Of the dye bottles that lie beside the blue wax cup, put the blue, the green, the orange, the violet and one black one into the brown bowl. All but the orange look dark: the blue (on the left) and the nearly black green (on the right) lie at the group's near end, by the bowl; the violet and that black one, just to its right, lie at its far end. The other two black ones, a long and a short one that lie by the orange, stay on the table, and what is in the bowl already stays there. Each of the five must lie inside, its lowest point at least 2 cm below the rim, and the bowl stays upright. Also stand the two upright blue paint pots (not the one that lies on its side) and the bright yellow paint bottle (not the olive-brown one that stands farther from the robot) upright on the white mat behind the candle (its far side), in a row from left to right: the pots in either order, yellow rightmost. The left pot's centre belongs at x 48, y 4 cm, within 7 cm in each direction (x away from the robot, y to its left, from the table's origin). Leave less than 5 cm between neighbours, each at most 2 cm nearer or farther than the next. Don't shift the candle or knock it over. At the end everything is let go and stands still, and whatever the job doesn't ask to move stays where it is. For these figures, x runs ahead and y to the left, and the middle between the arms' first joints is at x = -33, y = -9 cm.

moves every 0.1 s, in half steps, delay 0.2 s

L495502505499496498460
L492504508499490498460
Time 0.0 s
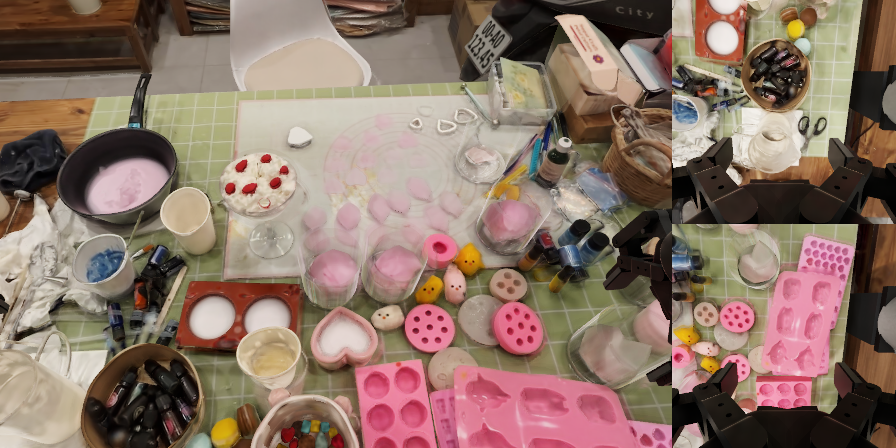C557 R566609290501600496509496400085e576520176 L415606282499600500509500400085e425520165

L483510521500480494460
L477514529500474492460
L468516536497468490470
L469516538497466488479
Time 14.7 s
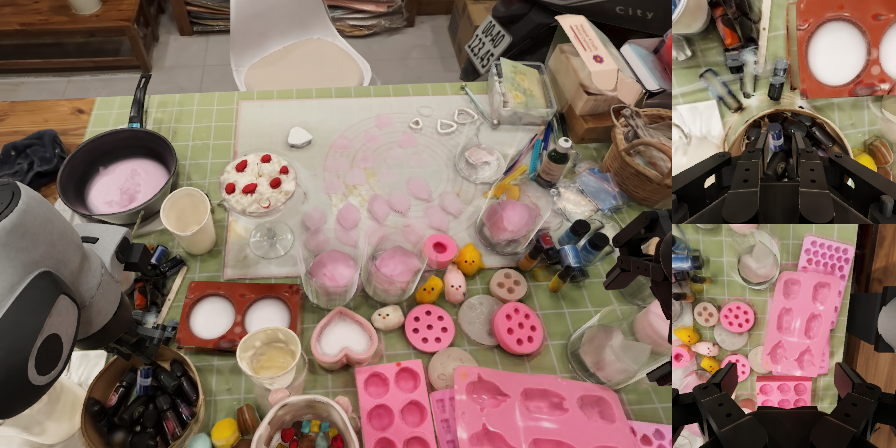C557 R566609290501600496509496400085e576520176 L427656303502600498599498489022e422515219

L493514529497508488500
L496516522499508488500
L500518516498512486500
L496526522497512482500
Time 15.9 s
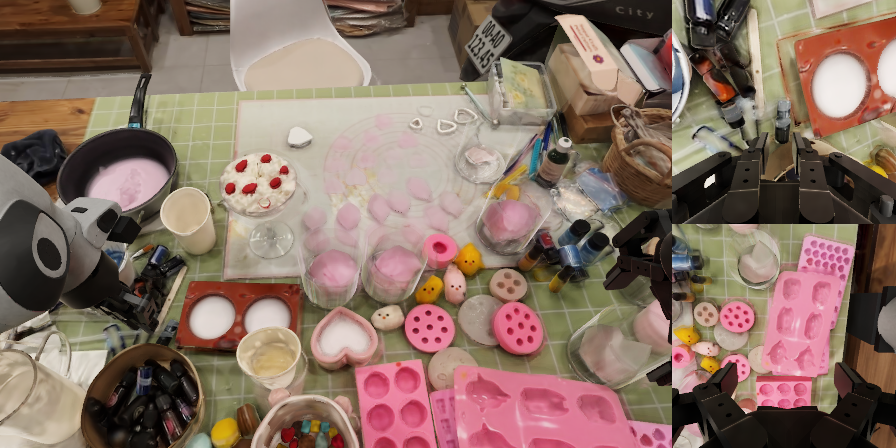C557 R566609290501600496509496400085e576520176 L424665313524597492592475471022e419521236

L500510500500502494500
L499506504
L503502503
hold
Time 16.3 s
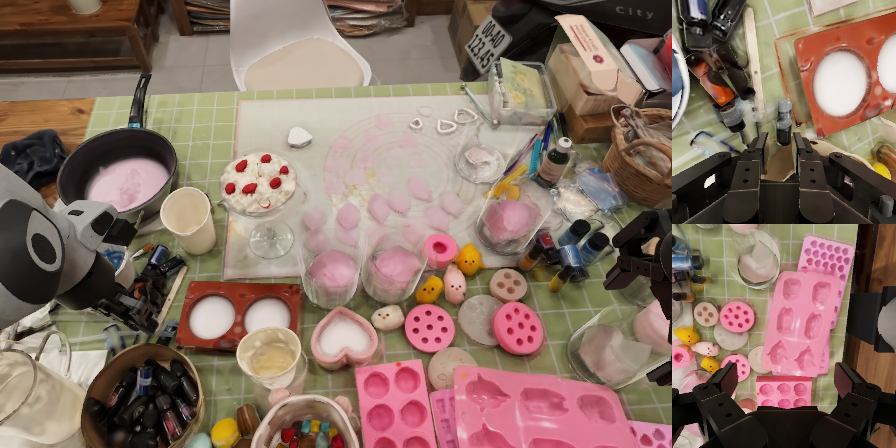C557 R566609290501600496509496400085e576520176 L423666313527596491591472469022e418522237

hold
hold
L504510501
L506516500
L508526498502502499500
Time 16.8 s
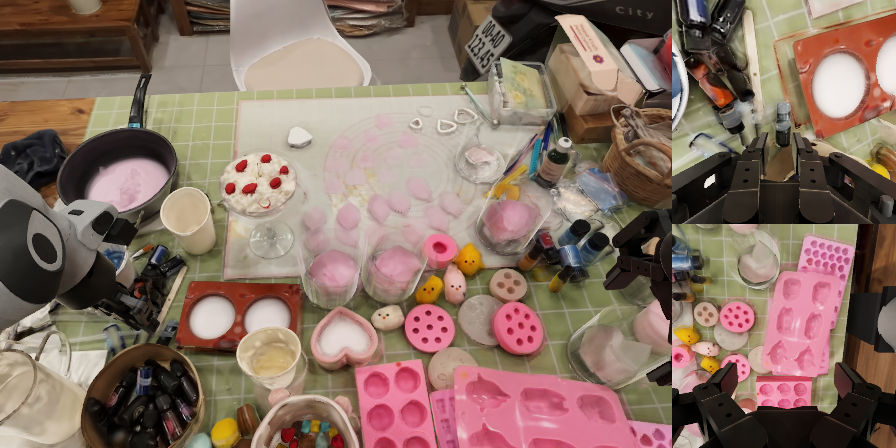C557 R566609290501600496509496400085e576520176 L424667313527596492591471469022e418523238

L506526498
L506524498
L504514501
L505510503
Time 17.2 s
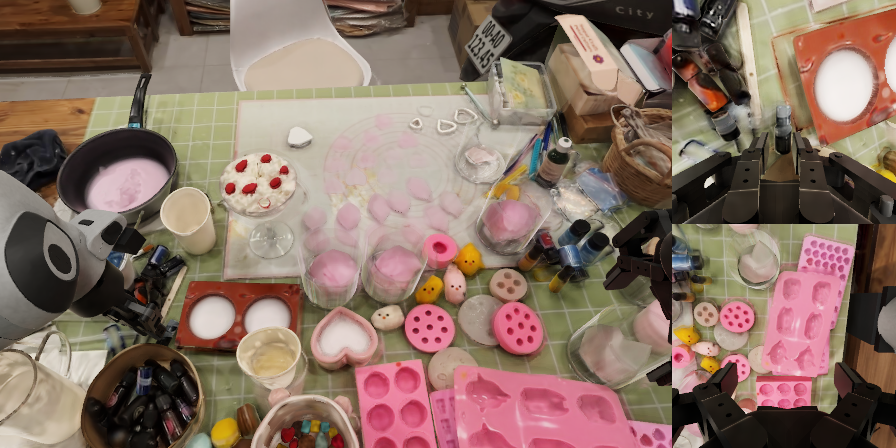C557 R566609290501600496509496400085e576520176 L425672313527596492590472468022e418524241

L504512501
L504516501
L504516501
L503508503
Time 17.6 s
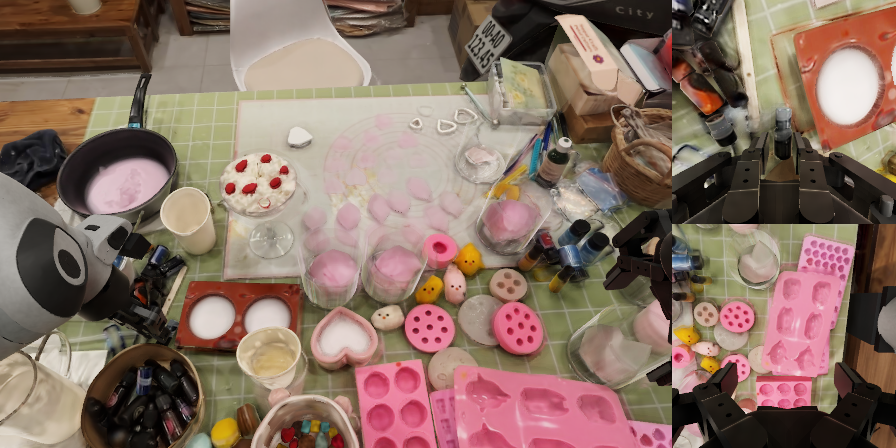C557 R566609290501600496509496400085e576520176 L426674312527596492590472468022e418525242

L502504501
L502504501
L502504501500502500478
L502504501500502500478
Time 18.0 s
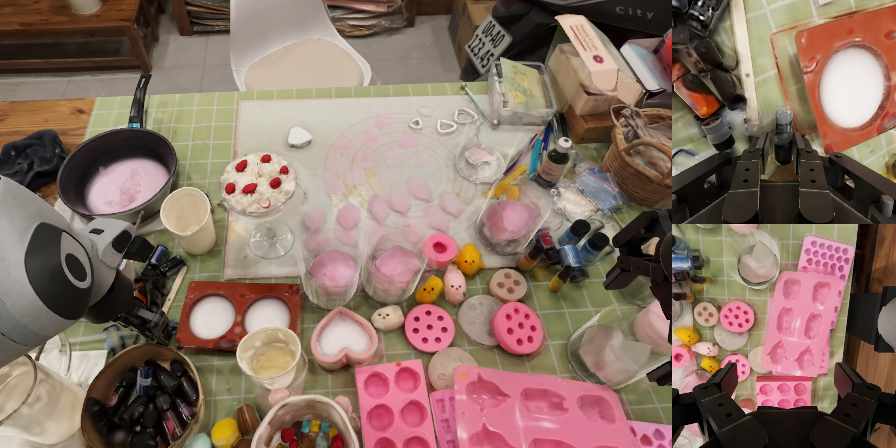C557 R566609290501600496509496400085e576520176 L426676313527596492590471468022e418526244

L501502502500500500481
L500502500500500500484
L500502500500500500484
L500502500500500500484
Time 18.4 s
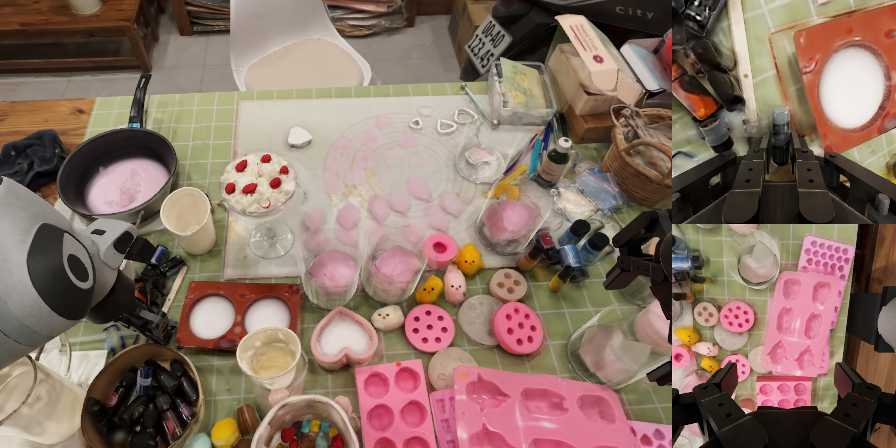C557 R566609290501600496509496400085e576520176 L426676313527596492590471467016e418526243

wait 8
L499494502
L497486505
L497462511
L497438513
L503420512500502500490
L506420507498504501490
L508440485497512503490
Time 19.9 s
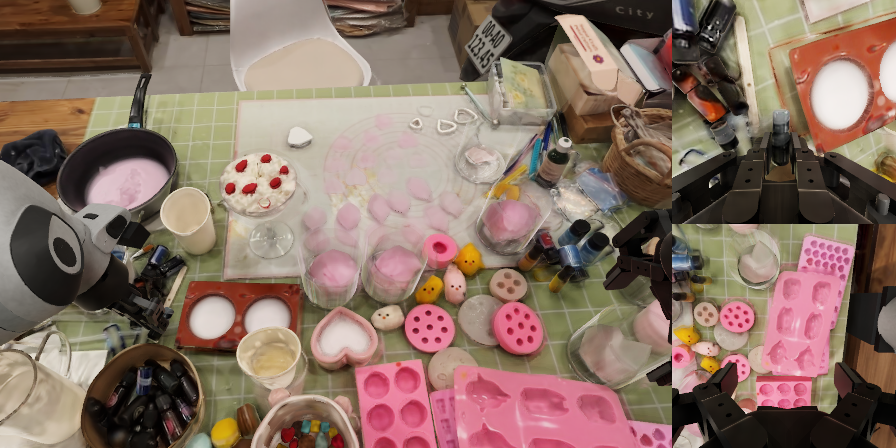C557 R566609290501600496509496400085e576520176 L426666316528596493590471466016e419523238

L508452469497520505490
L508472446497526505490
L507478436499528502490
L504490432497528503490
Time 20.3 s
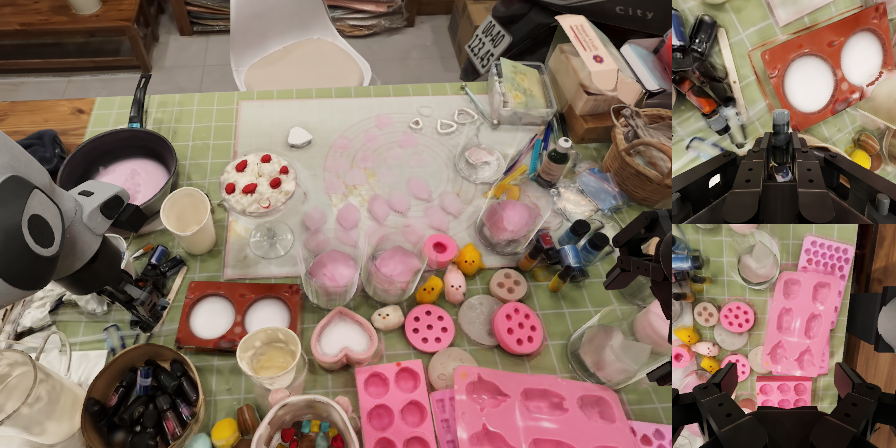C557 R566609290501600496509496400085e576520176 L429656311524596488585473454016e420519229

L505494436497526503490
L506506440497524503490
L506514440498522501490
L504520439498522501490
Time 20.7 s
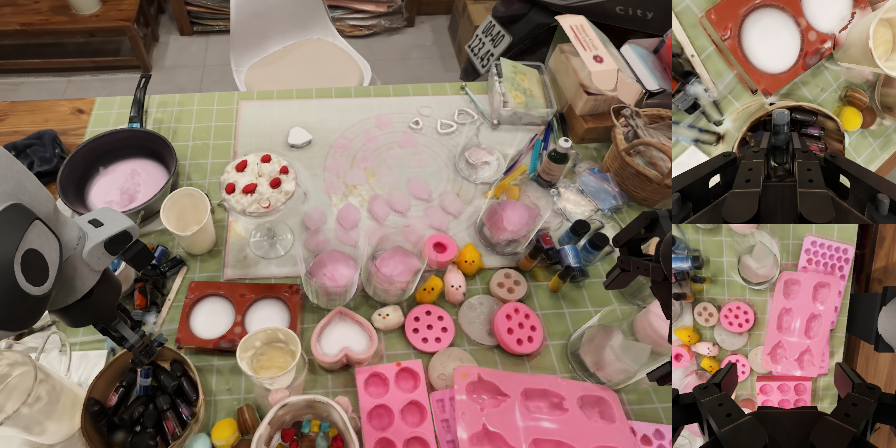C557 R566609290501600496509496400085e576520176 L430656298520596481574472439016e421516222

L505520443498520501490
L503508466499512502490
L501510475501510502490
L500512477500510500490
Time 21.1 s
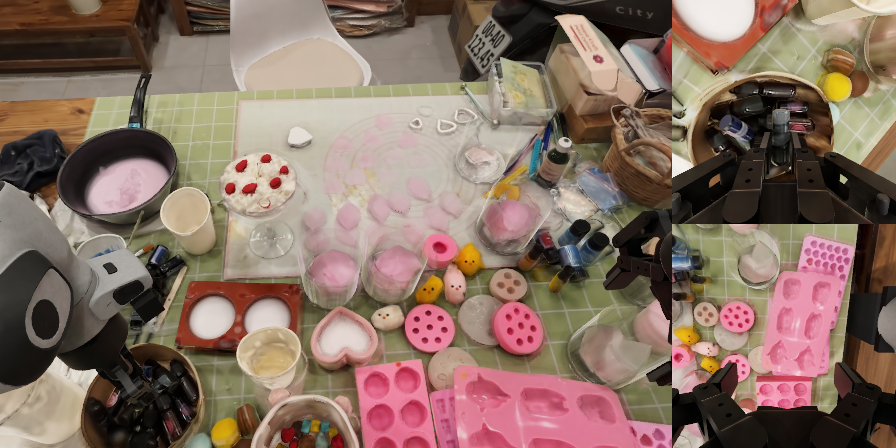C557 R566609290501600496509496400085e576520176 L431661287517596477565471430016e422515220

L502516470498508501490
L501508483
L502508493500504500490
L500510494
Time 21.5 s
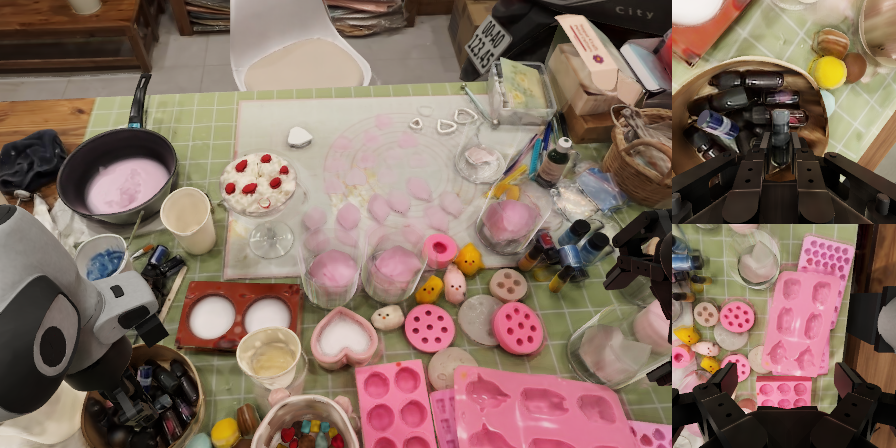C557 R566609290501600496509496400085e576520176 L432664282516596475561471426016e422515220

L500514492
L500512494500502500490
L501508496
L501508498
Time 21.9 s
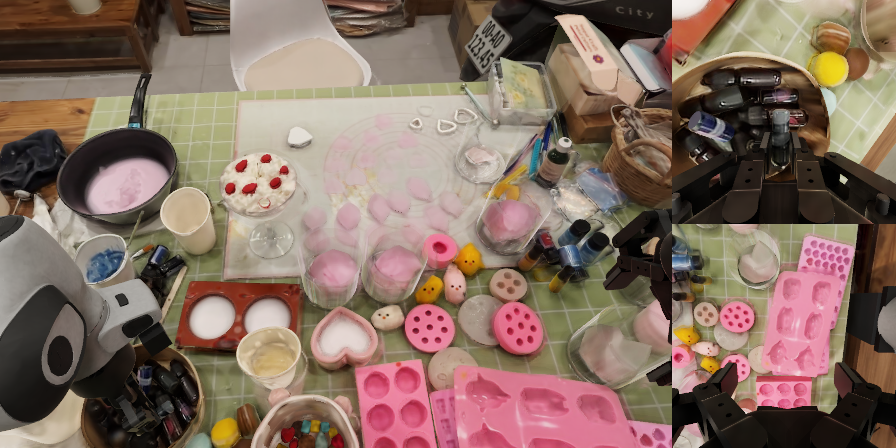C557 R566609290501600496509496400085e576520176 L432667281515596475560471425016e423516222

L501510498
L501506498500500500514
L500502500500500500514
L500496500500500500514
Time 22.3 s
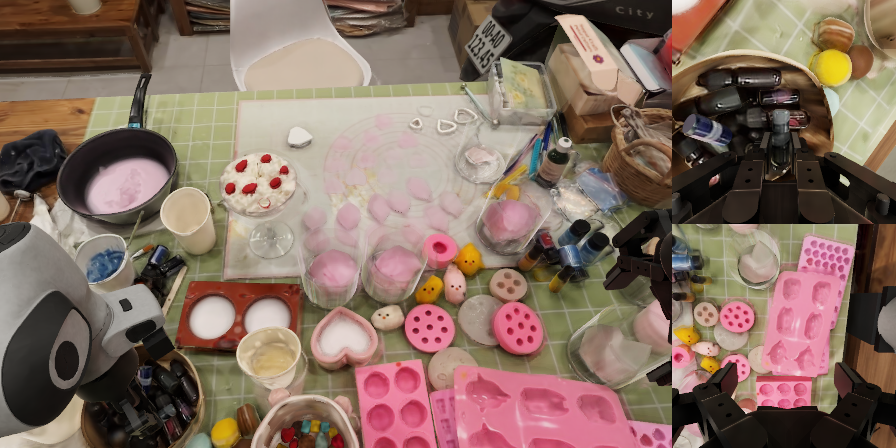C557 R566609290501600496509496400085e576520176 L432669281515595474559471425016e423517224

L500496500500500500506
hold
hold
hold
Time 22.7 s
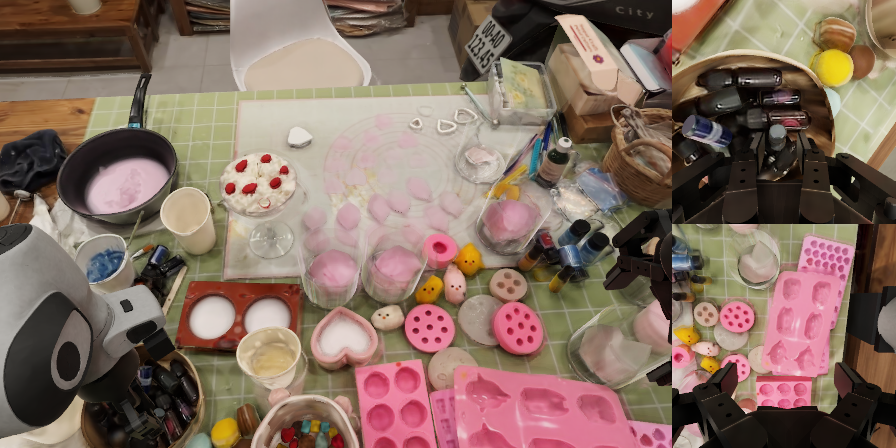C557 R566609290501600496509496400085e576520176 L432669281515596475559471425030e423517224

hold
hold
hold
hold
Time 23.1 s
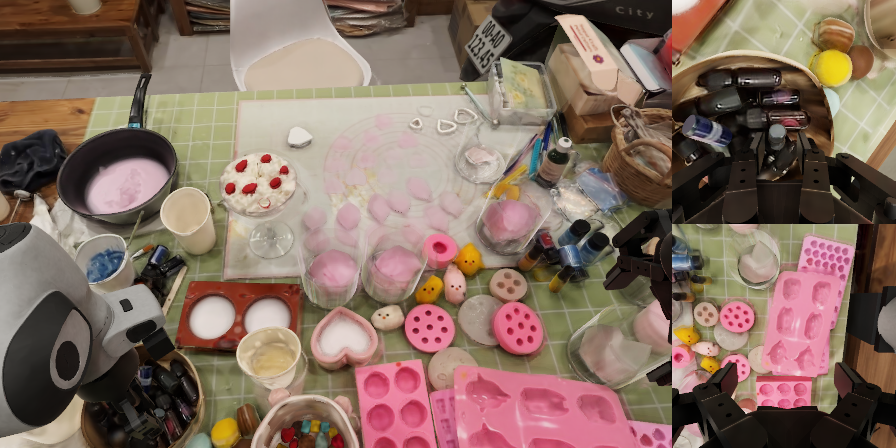C557 R566609290501600496509496400085e576520176 L432669281515595475559471425030e423516223

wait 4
L498490501
L499480502
L498466515505500503493
L497460526510500506493
L498466544518500512500
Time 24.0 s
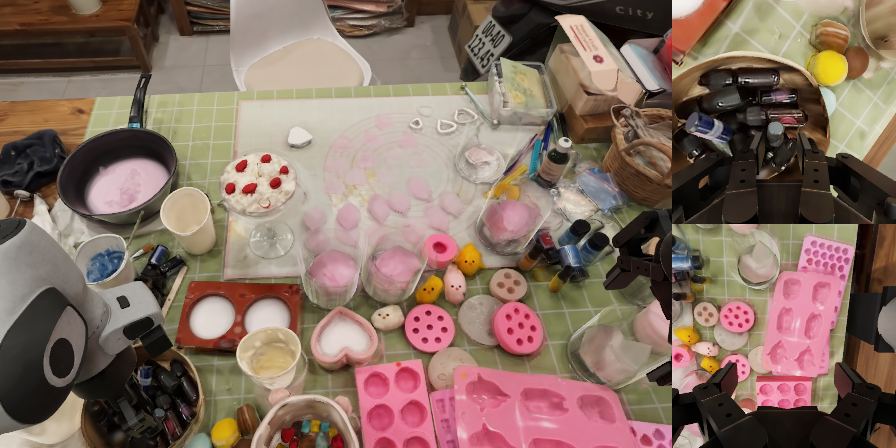C557 R566609290501600496509496400085e576520176 L432665282515596476560472425028e423516220

L499474554523498514500
L501486564530498517500
L499490565530498517500
L500492566531498516500
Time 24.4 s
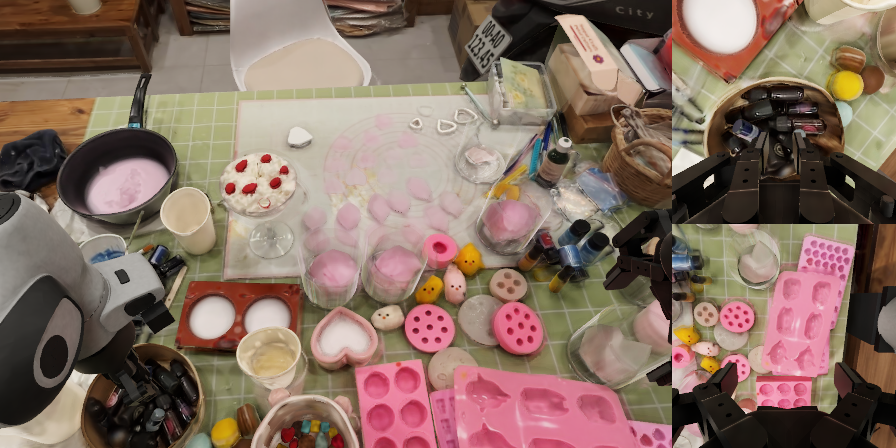C557 R566609290501600496509496400085e576520176 L431658294506600493562491422023e423514215

L500494566530498517500
L497502569530498517500
L497504571531498516500
L497504569529498515500
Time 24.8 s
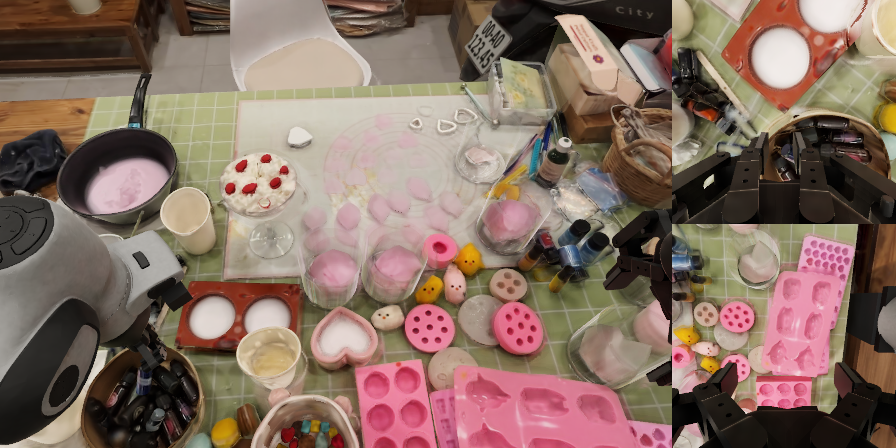C557 R566609290501600496509496400085e576520176 L431656308493599515563516424023e423515218

L498504544517498510500
L498506546517498510500
L501506533514500506500
L496514545512500507500
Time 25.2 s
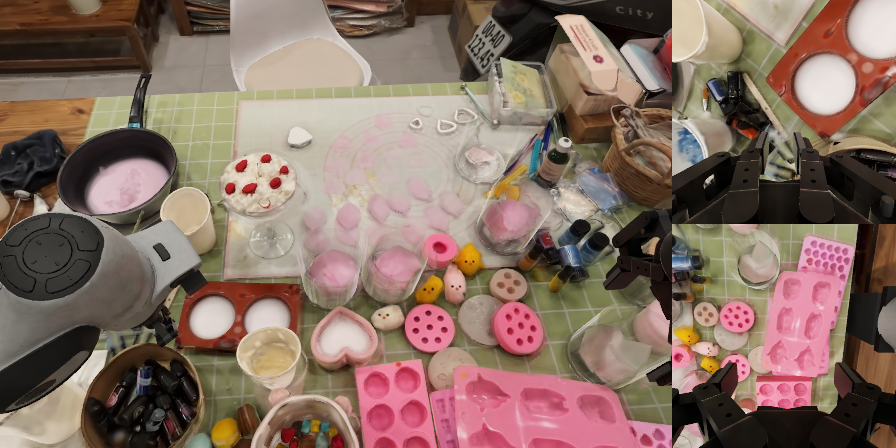C557 R566609290501600496509496400085e576520176 L430656318485594530562532428023e422517226

L490520555510500506500
L487528564507500502500
L489530551
L491524536
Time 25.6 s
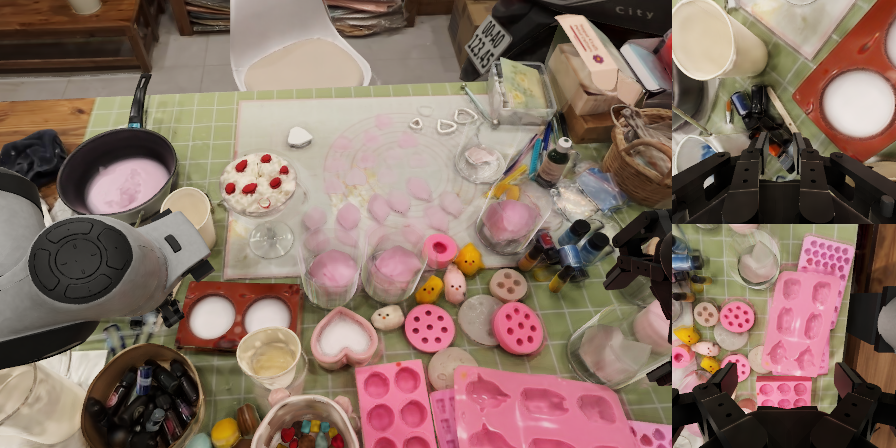C557 R566609290501600496509496400085e576520176 L428660328481591537560541431023e421521233

L492516529
L495516526
L496516522
L497514518
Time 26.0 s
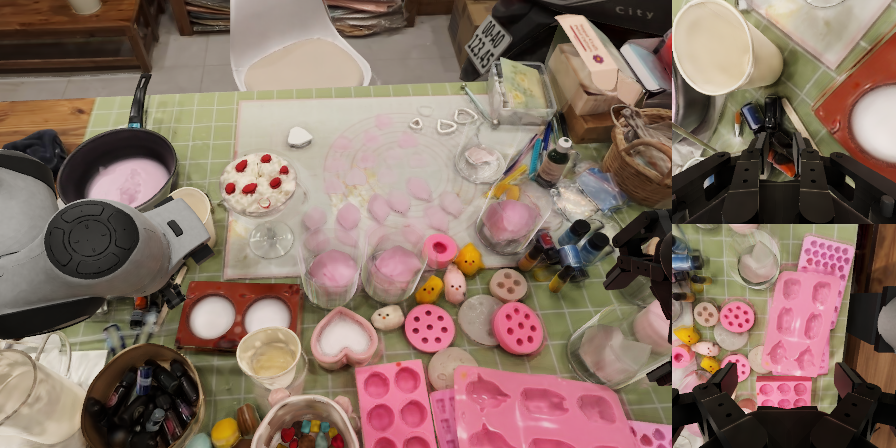C557 R566609290501600496509496400085e576520176 L426663335481591537561540432023e421524241

L497510513
L499508511
L499510511
L497510513
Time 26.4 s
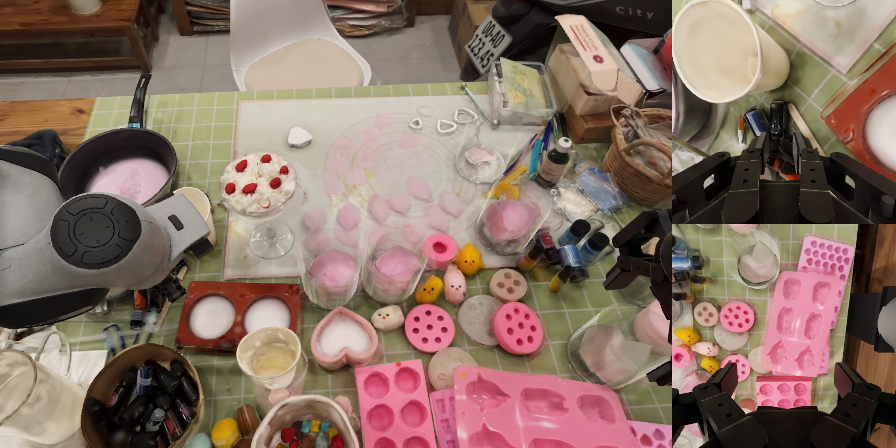C557 R566609290501600496509496400085e576520176 L425665337481591537561540432023e420526244

L497512513
L500508508
L503504503
hold
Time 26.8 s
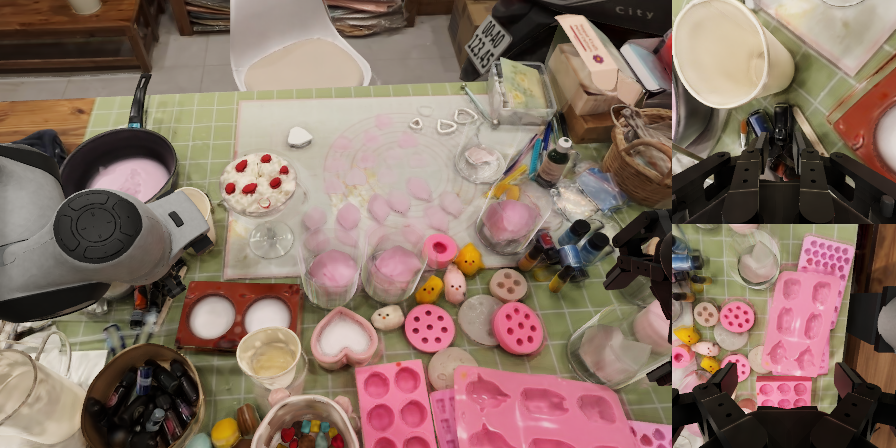C557 R566609290501600496509496400085e576520176 L425666339482591537561540432023e420527246

hold
hold
hold
hold
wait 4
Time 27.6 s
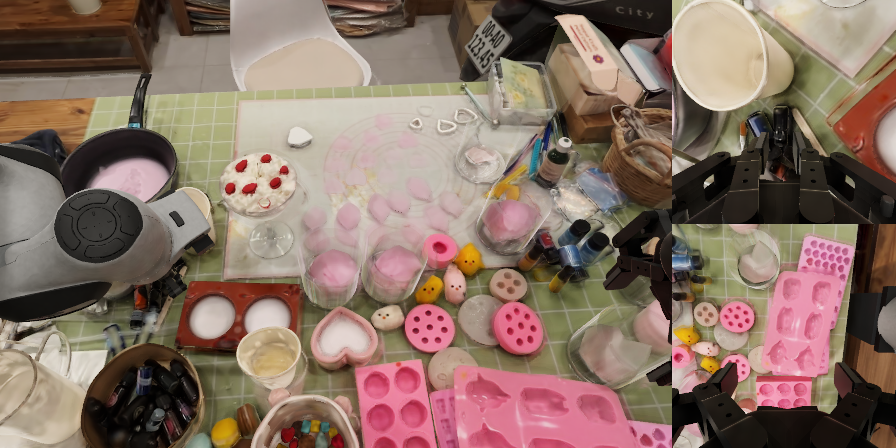C557 R566609290501600496509496400085e576520176 L425667339482591537561540431023e420528247

L499508502
L496514507
L494524510
L495524512
L496522509501500502500
L496512507
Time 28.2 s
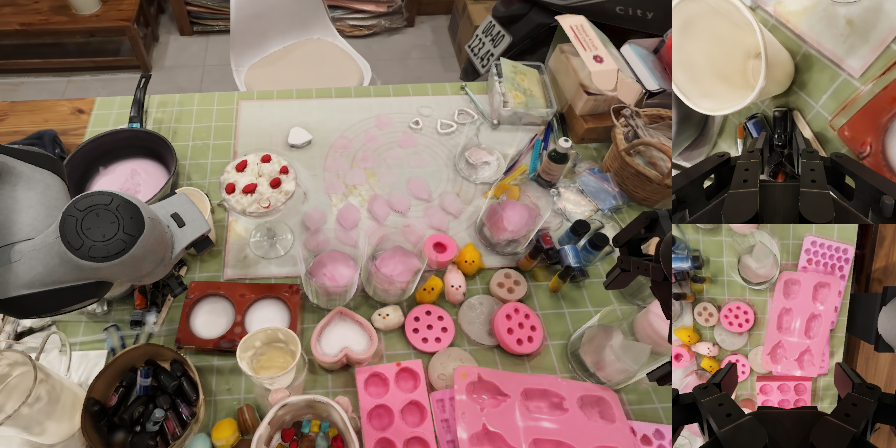C557 R566609290501600496509496400085e576520176 L424671341482591537561540431023e420530249

L495508505
L495510505
L495514505
L498514507
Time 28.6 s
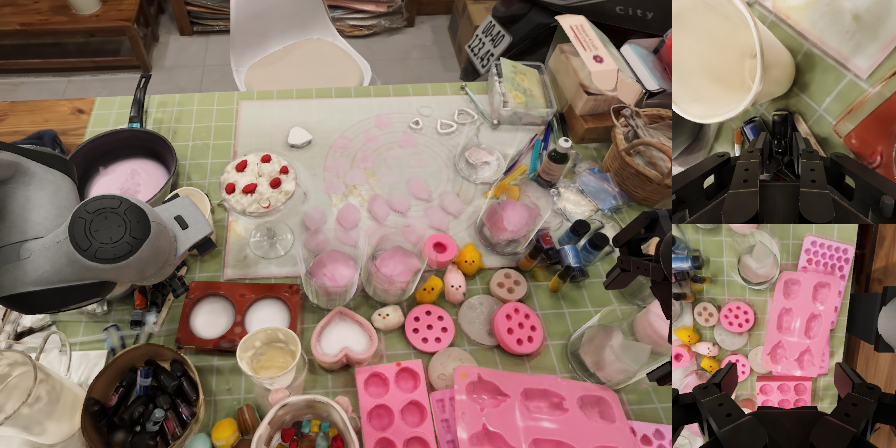C557 R566609290501600496509496400085e576520176 L424673342481591537560540431023e420533252

L497508505
L497506505
L498502501500500500476
L500500500500500500476
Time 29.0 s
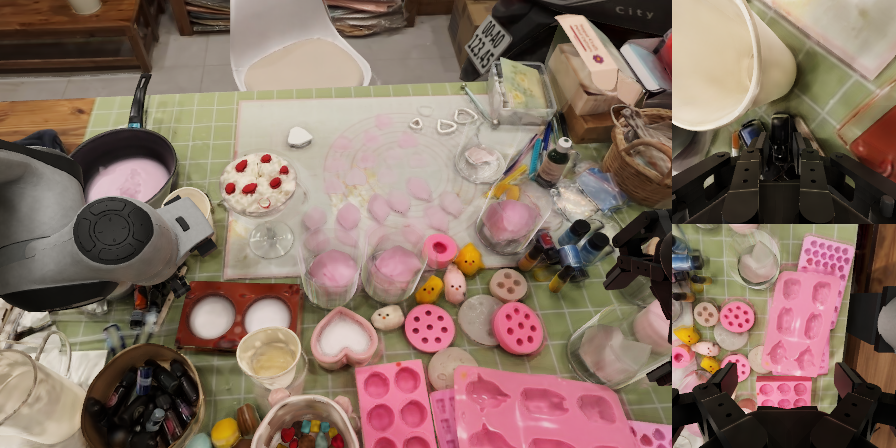C557 R566609290501600496509496400085e576520176 L423676343481591537560540431023e420534254

L499500498500500500481
L499502498500500500485
L499502498500500500485
L499500498500500500485
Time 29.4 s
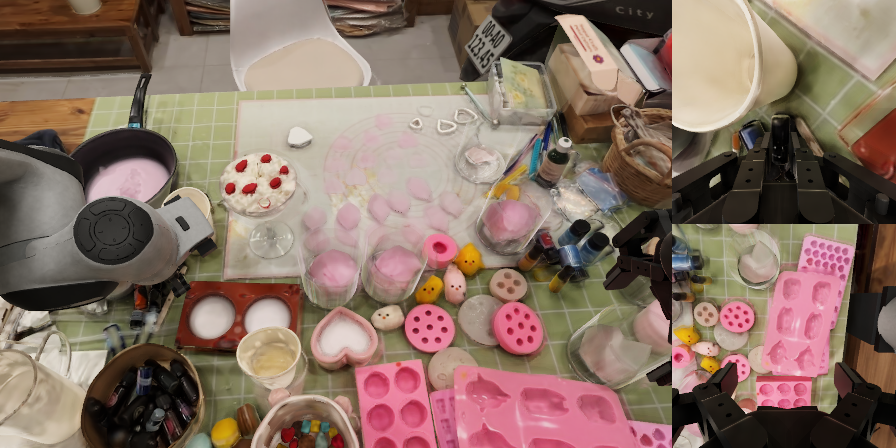C557 R566609290501600496509496400085e576520176 L423676343481591537560540431015e421534254

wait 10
L501492502
L503484503
L503478503
L504476499
L505472488497506503490
L509464479495512505490
